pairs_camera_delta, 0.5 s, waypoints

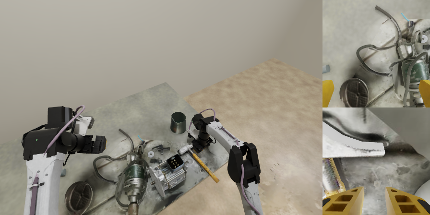R 227 246 939, 2 71 71, 83 -40 38, 23. L -285 140 626, 2 24 97, 100 5 -3, 94. Camera 874, 2 -69 -72

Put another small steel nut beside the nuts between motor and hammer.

R: position x=+4 y=+9 z=+10 rotation rx=-1.4 ry=+0.5 rz=+0.5 grip=+1 | L: position x=+0 y=+0 z=+0 rotation rx=+0.1 ry=+0.0 rz=+0.0
